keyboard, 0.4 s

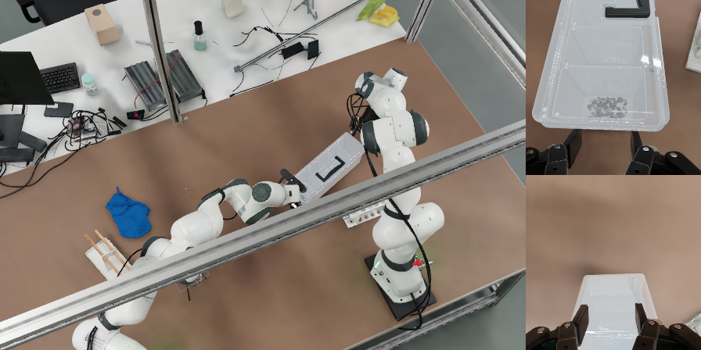R 390 2282 1492, -39 84 -38, 69 0 -72, 55. L 120 2293 1229, 37 85 38, 70 1 -71, 55. Camera 2366, 0 86 50, 100 0 0

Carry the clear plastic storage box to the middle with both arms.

R> x1 L> x1
